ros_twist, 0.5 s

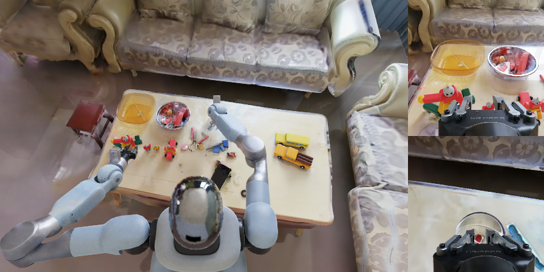R 817 -95 54, 59 0 -81, 0 -100 0, 20. L 471 347 218, 79 -7 -61, -9 -100 0, 38. Camera -114 -12 1373, 49 -1 -87, 0 -100 1

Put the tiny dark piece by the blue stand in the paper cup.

right_twist: {linear: {x: -0.063, y: -0.012, z: 0.107}, angular: {x: -0.01, y: 0.03, z: -0.12}}
right_gripper: {position: 0.020}
left_twist: {linear: {x: 0.000, y: 0.000, z: 0.000}, angular: {x: 0.00, y: 0.00, z: 0.00}}
left_gripper: {position: 0.039}
